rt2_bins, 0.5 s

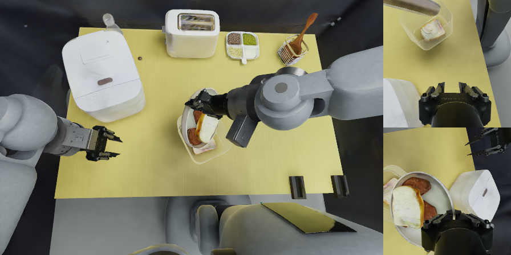R 362 171 288, 29 55 -78, 31 72 62, 6. L 251 381 209, 4 -30 -95, -98 16 -9, 35. Camera 147 197 846, 26 -6 -96, -2 -100 6

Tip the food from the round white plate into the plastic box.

0 125 140 132 143 122 137 255 128 128 128 128 128 128 165
